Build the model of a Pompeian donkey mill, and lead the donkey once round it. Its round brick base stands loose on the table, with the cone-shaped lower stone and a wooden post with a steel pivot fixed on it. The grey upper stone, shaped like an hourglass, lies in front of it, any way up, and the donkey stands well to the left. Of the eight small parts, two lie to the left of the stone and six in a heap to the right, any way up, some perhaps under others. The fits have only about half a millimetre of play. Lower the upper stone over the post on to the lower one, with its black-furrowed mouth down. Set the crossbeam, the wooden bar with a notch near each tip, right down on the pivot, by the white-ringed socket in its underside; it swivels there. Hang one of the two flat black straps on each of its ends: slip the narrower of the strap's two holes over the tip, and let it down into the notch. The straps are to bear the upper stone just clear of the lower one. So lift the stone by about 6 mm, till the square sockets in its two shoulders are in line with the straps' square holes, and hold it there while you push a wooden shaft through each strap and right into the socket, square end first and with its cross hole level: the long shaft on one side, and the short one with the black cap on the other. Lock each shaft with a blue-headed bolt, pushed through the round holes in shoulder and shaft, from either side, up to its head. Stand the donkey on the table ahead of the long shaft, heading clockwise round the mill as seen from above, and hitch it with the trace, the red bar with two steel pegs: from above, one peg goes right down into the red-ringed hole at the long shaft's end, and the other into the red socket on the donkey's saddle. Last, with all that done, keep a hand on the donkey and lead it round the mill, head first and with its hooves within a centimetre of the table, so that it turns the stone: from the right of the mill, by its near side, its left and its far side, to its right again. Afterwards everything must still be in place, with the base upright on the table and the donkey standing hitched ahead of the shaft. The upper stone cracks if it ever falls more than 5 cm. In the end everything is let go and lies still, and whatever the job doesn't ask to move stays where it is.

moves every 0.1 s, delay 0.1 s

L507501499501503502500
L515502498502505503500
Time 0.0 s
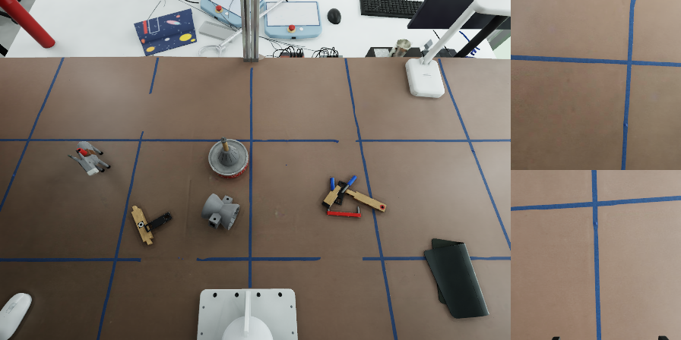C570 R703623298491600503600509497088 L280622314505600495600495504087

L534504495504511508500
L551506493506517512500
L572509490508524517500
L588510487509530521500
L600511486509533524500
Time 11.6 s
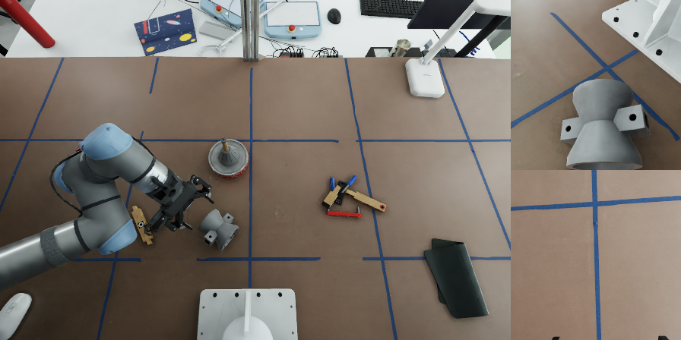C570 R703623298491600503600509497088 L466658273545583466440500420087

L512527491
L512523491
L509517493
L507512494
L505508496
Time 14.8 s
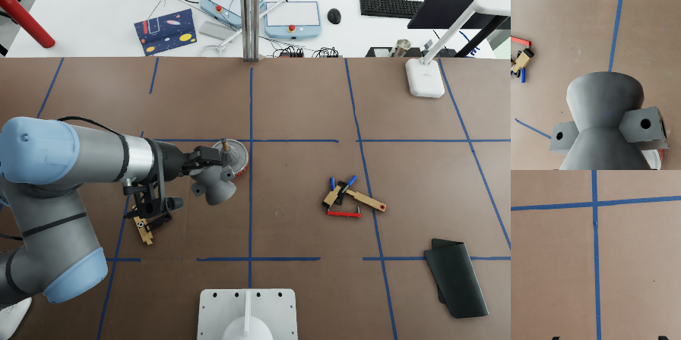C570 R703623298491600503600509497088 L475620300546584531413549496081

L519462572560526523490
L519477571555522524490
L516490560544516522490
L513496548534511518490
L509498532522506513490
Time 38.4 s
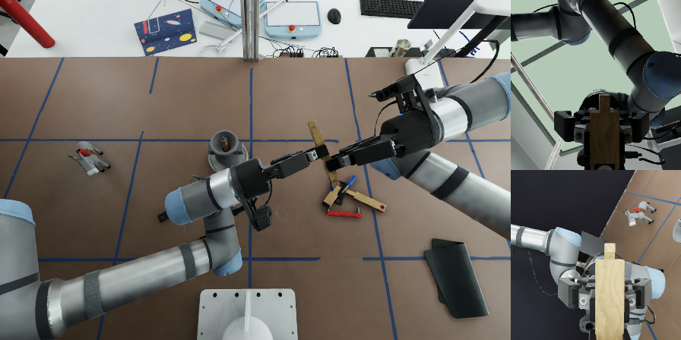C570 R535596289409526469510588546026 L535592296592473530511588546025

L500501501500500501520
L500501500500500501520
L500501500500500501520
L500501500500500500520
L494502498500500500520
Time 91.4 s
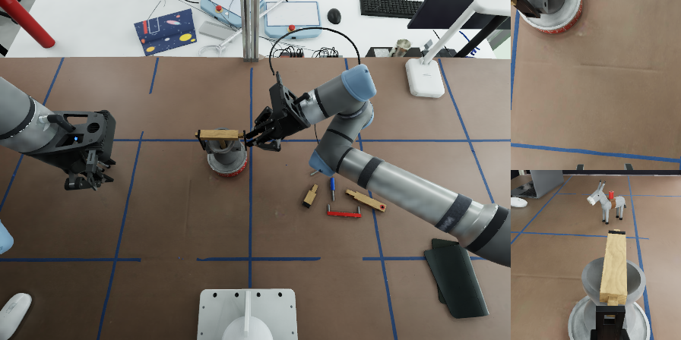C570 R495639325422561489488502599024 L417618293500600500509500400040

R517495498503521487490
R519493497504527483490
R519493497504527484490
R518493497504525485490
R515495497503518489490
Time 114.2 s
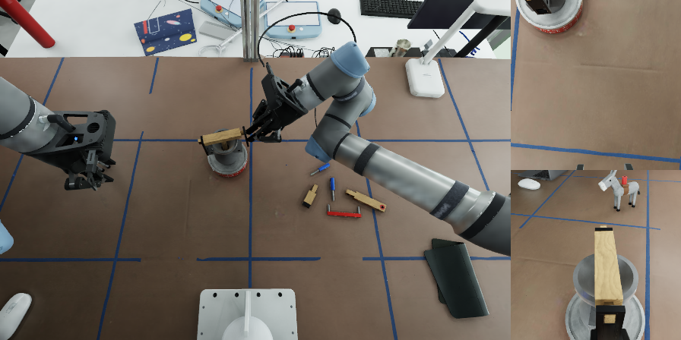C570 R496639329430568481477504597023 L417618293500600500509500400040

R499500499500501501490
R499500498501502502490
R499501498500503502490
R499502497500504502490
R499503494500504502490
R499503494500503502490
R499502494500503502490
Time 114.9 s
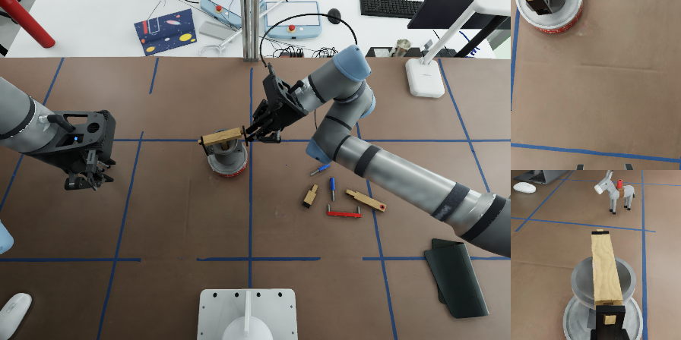C570 R496639329428567483480503598023 L417618293500600500509500400040

R498502494500503502490
R498502495500503502490
R498502495500504501490
R498502495500504501490
R499502495500504500490
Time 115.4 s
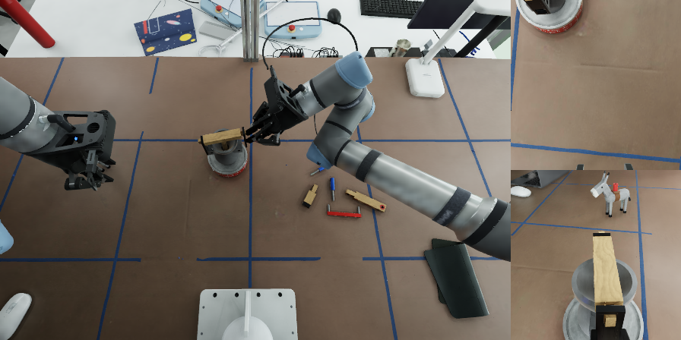C570 R495639328426565486483502599023 L417618293500600500509500400040

R499503495499504500490
R499503495499504500490
R499503495499503500490
R498503496
R497503496500502500490
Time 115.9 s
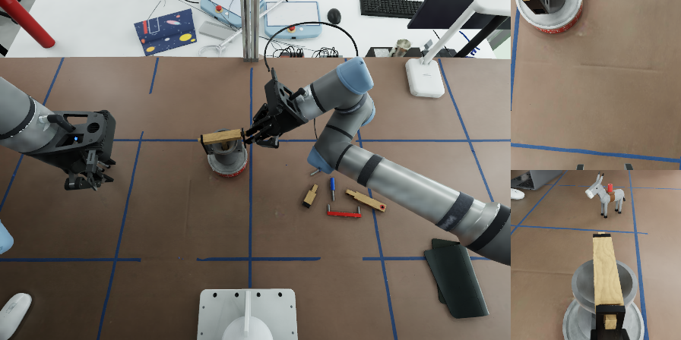C570 R495639327425565489487502599023 L417618293500600500509500400040

R498503497
R498503497
R499503497
R499503497
R500503498
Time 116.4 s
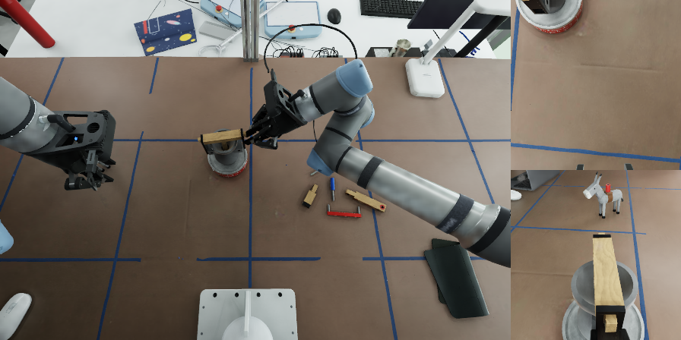C570 R494640327425565490489502599023 L417618293500600500509500400040

R500502498
R500501499
R500501499
hold
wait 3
R500499500500500500517 L504501503500506500540
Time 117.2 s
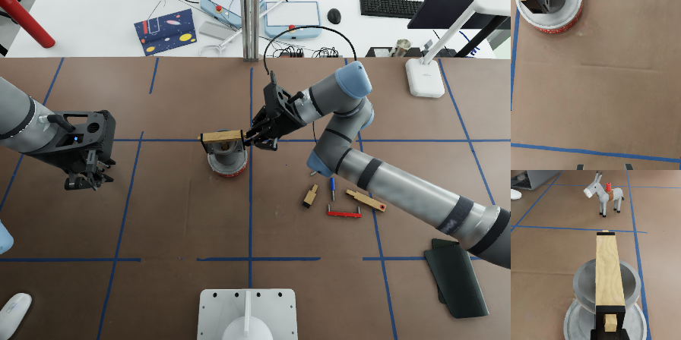C570 R494640326425565490489502599023 L417618293500600500509500400040

R500499500500500500517 L509501505500513500540
R501499500500500500517 L520502511501530500540
R501498500500500500517 L530503516500544500540
R508495500499501499510 L543504522500562500540
R514491500499502498500 L552505526500575500525
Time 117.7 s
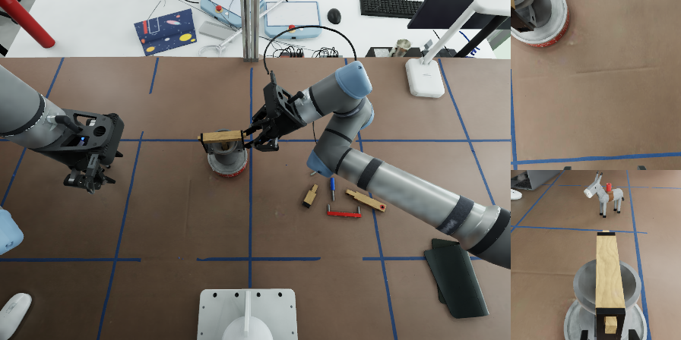C570 R494640326425565490489502599040 L421618296500600500488500401069

R525491495496510494500 L559505529500584500511
R535491490493517490500 L562505531500590500508
R542500478488532483500 L564505531500593500500
R547508468484544477500 L565505532501595500500
R550518456482557474500 L567506533501597500500
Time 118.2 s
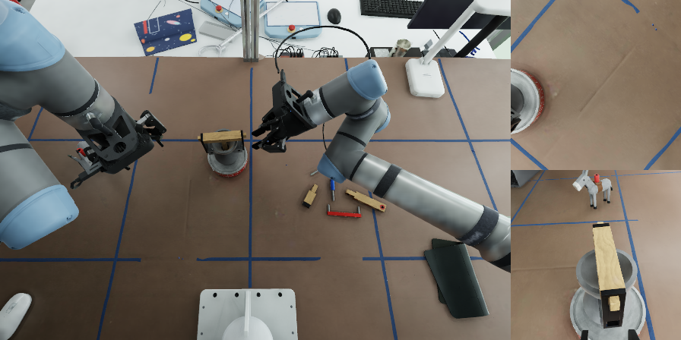C570 R501638324429571496503508600040 L438620304500600500418500442087

R552524449481566472500 L568506534501599500500
R554528444484573473500 L570506534501600501500
R555529442488577475500 L572506535501602501500
R556529441494579479500 L573506536501604501500
R556529441499581482500 L574506536500606501500
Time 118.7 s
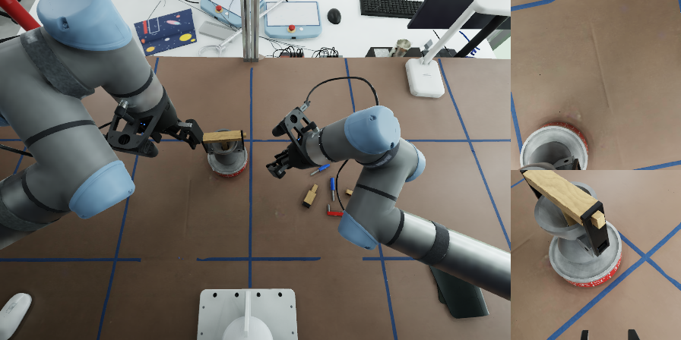C570 R515646309459589521569515571040 L456621313500600501404500529087

R556528441506581486500 L570509534500600501500
R555528441512582488500 L566512532500595501500
R551525444517576491500 L555516526500579500500
R547524447521571493500 L544520521500563500500
R538519456520558495500 L530520514500542500500
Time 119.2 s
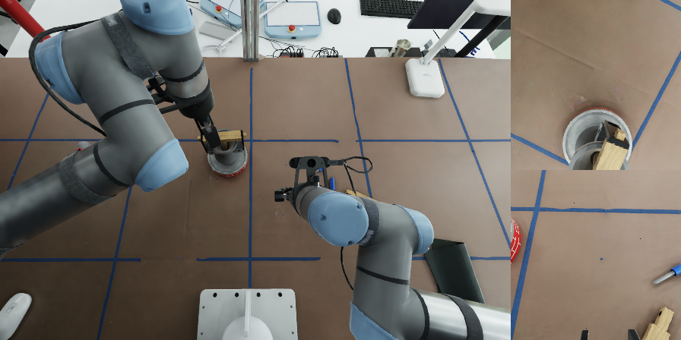C570 R532655292501591542600500496040 L473624322500600501461500592087

R529514464519546497500 L519519508500525500500
R518508476514531498500 L510514503500513500500
R510505485509518499500 L506509501500506500500
R505503492505510500500 L504505500500503500500
R502502496503504500500 L503503499
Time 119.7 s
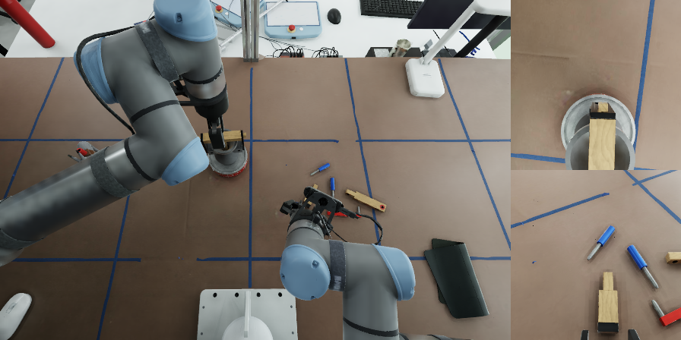C570 R540659282526583550588501453040 L478629325500600500489500599087

L502502499
L502501499
hold
hold
hold
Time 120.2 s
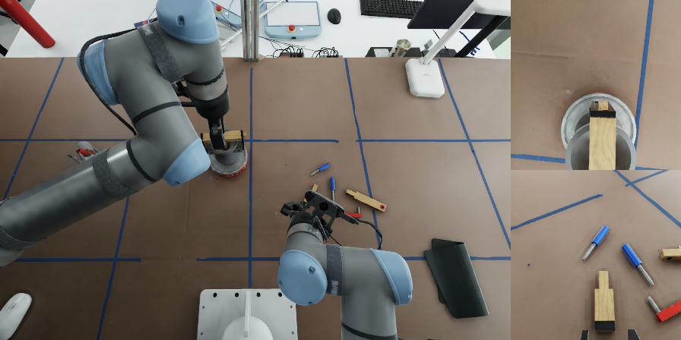C570 R540660281527581551587502451040 L479629325500600500490500599087

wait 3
R504504509 L499505500
R508509517499500499500 L499510500
R512517523 L499519500
R516525527 L499527499
R513529522 L498531499
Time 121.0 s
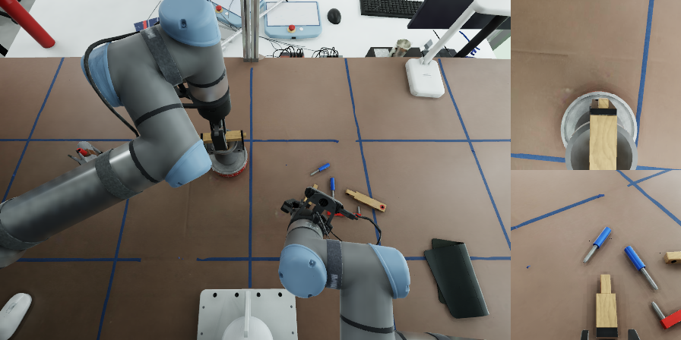C570 R541662284527582551587502451040 L479631325500600501490499599087

R510531515 L498533499
R506525509 L498531500
R504520505 L498529500
R503513503 L498523500
R502507502 L497517500
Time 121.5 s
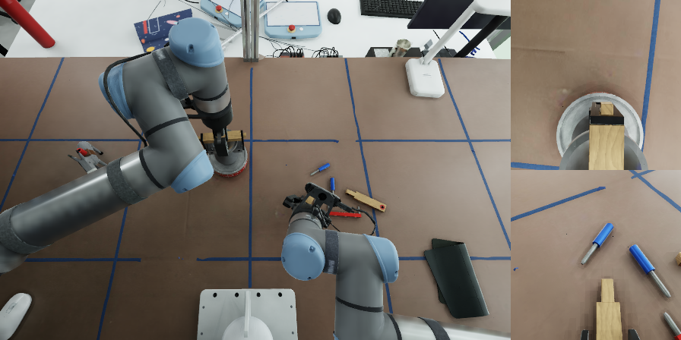C570 R544670288527582551587501451040 L479640325500600501490499599087

R502504501 L497511500
R501501501 L497507500
L498504500
L498503500
R501500501499500499460 L498502499500500500460
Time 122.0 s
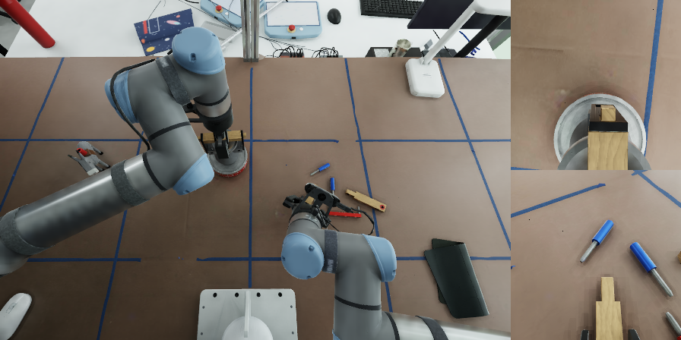C570 R544671288528582551587501451040 L479643325500600501490499599087

R501500501499500499460 L498501499500500500460
R501500501499500499460 L499500500500500500460
L500500500
R500500500500500500475 L500499500500500500460
R500500500500500500475 L500499500500500500460
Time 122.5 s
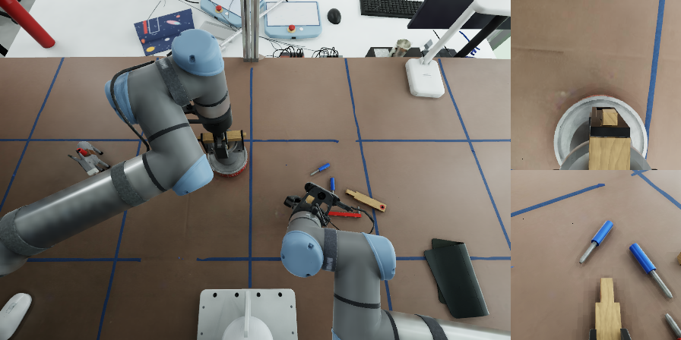C570 R544671289528582550587500451025 L479644325500600500490500599081

R500500500500500500475 L500499500500500500460
hold
R500495500 L500498500
R500489500 L501497500
R498478502499496500490 L501496500
R495468505497493500490 L501494500
R490463513491480500490 L501494500
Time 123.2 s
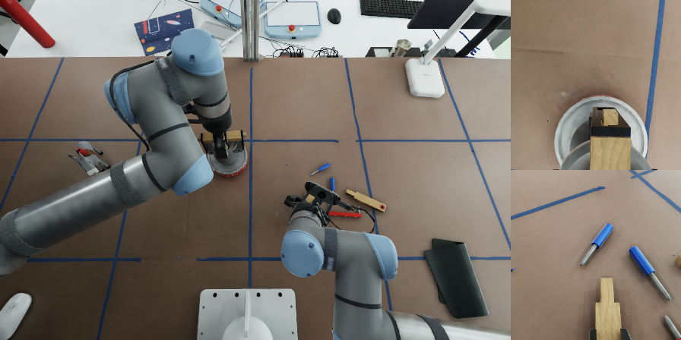C570 R544669289528582550588499452025 L479643324500600500490500599081

R486462521486469499490 L501494501500501499490
R478466532481452499490 L501495501
R473471540478439500490 L501496501
R468476546479428501490 L501497502
R466478550481421503490 L500498502
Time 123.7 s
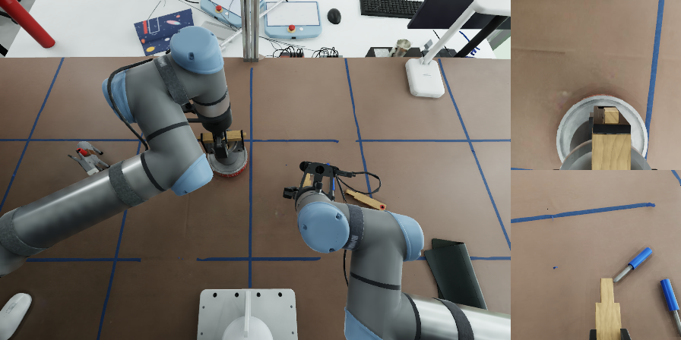C570 R539659296512589543599493487025 L479642324500600500490500600081

R465480552486417506490 L500499502
R464480554490413509490
R461479556496411513490
R461478557501409517490
R462478556506412520490
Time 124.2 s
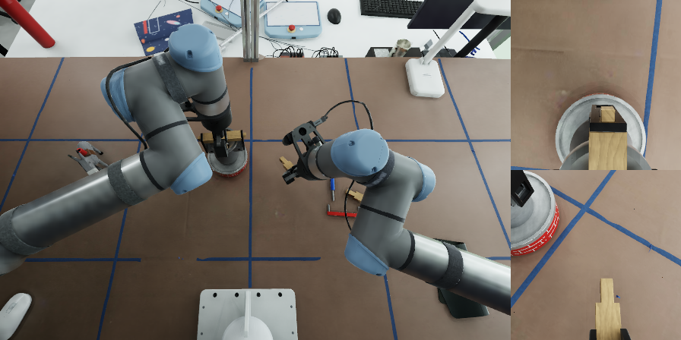C570 R529654310478595524578502562025 L479641325501600500491500600081

R463478554510416523490
R465480545512429522490
R466483536512442520490
R468487524509460515490
R470491515506474510490
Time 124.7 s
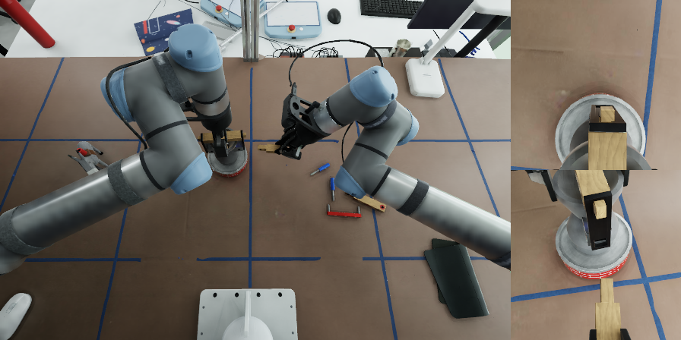C570 R517649325448585500508505600025 L479642325501600500491500600081

R475494508504485506490
R480497503502492503490
R487498501501496502490
R492499500
R495499499
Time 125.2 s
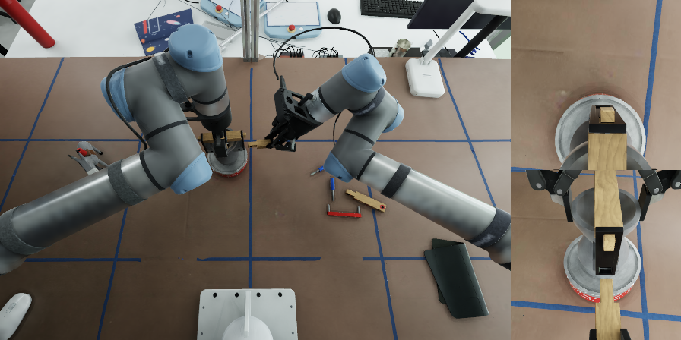C570 R511647328443582494490500600025 L479642325501600500490500600081

R497500499
R498500499
R498500499
hold
hold
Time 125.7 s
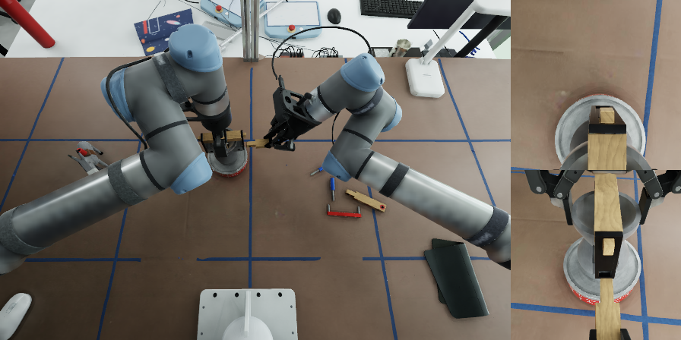C570 R510647328442582494490500599025 L479642325501600500490500600081

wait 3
R499500499
R498499499500501499490
R498499499
R498498499
R498498499
R498498500
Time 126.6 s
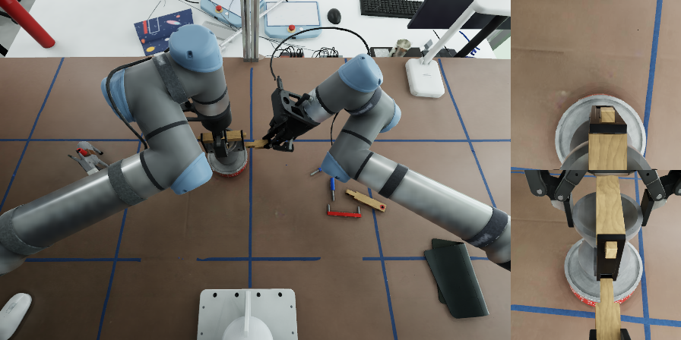C570 R509647328443582494490501599025 L479642325501600500490500600081

R498499500
R497499500
R497499500
R496499500
R497499500
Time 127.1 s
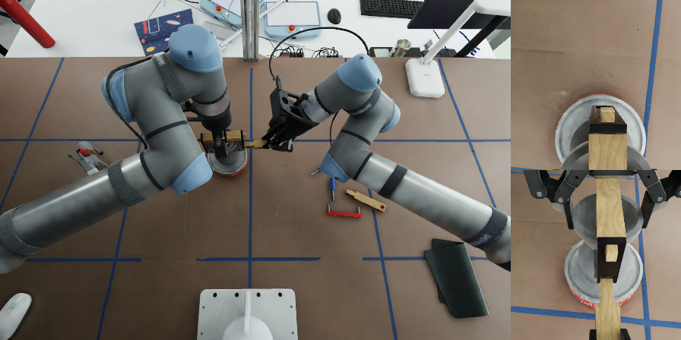C570 R508647327443582494490501600025 L479642325501600500490500600081

R497500500
R497500500
R497500500
R496499500
R496499500
R496499500
R497500499
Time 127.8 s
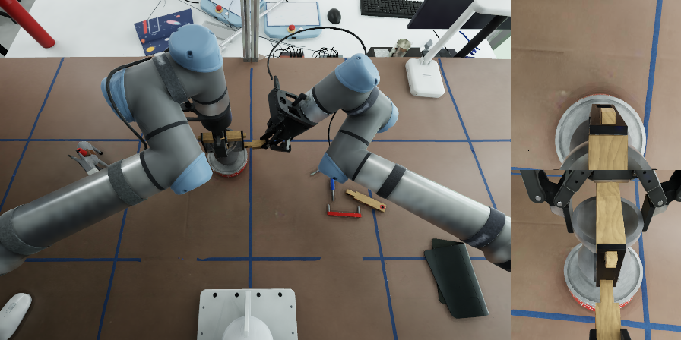C570 R507647327443582494490500600025 L479642325501600500490500600081

R498501500
R499502500
R499501501
R498500502
R498500501
R498499501
R497499500
R497500500
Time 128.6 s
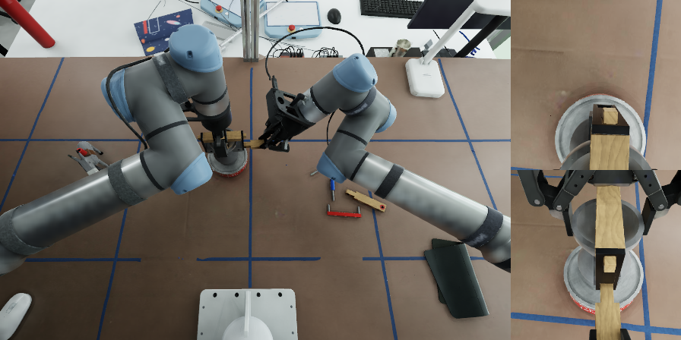C570 R506647327443582494490500600025 L479642325501600500490500600081

R496500500
R495500500
R495500500
R495501500
R495501500
R495501500
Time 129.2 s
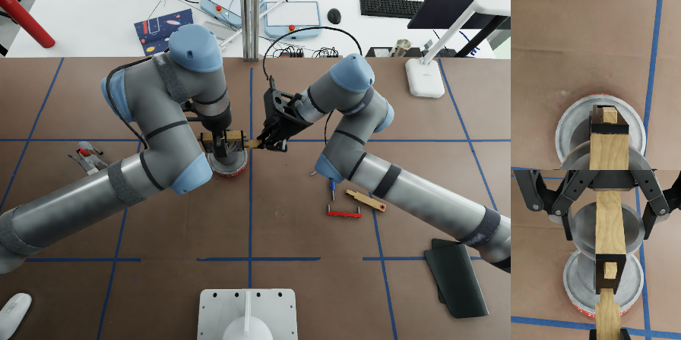C570 R504647327443582494490500600025 L479642325501600500490500600081

R496501500
R496501500
R496501500
R496501500
R496501500
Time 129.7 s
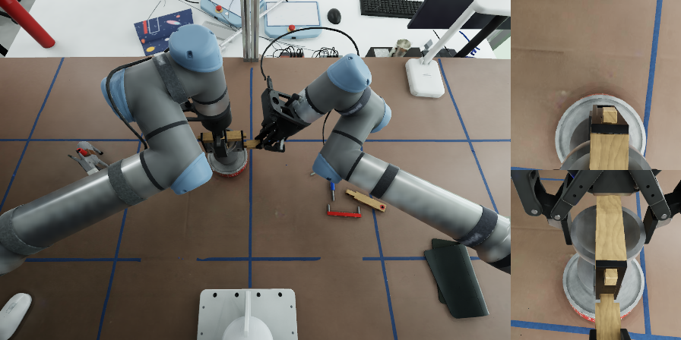C570 R503647327443582494490500599025 L479642325501600500490500600081

R497501500
R497501500
R497501500
R497501500
R496500500
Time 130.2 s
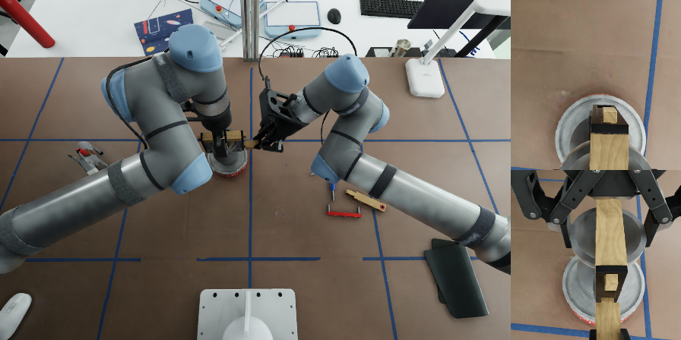C570 R502647327443582494490500600025 L479642325501600500490500600081

R497500500
R497500500
R498500500
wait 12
R499500500
R498500500
R497500500
R497500500
R498499499
R498499499
R498498499
R498498499
R498498499
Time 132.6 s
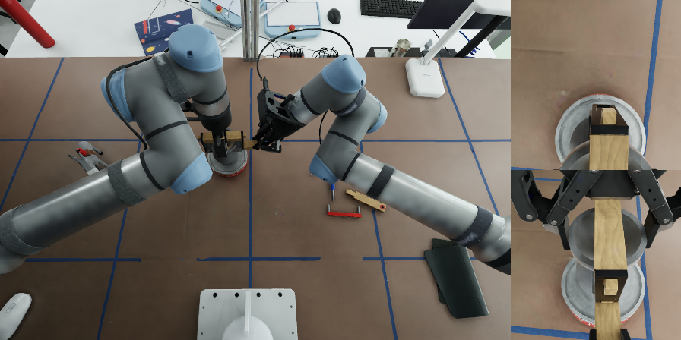C570 R501647327443582494491501600025 L479642325501600500490500600081

R498498499
R498498499
R498498499500500501520
R498498499500500501520
R498498499500500501520
R498497499500500501520
R503494500500500500513
